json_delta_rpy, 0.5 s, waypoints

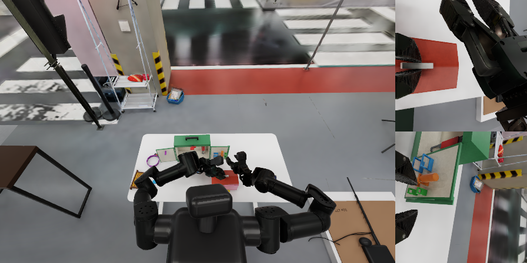R 492 -182 204, 83 20 -53, 24 -97 1, 40. L 372 -125 162, 2 -67 -75, -100 -4 1, 10. Camera -114 14 1263, 62 3 -79, 2 -100 -2

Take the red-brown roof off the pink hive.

{"right": {"position": {"x": 10.6, "y": 50.2, "z": 10.9}, "rotation": {"roll": 0.8, "pitch": -1.6, "yaw": -2.4}, "grip": 0.43}, "left": {"position": {"x": -2.7, "y": 73.8, "z": 27.4}, "rotation": {"roll": -0.3, "pitch": -0.4, "yaw": 0.0}, "grip": 0.00}}
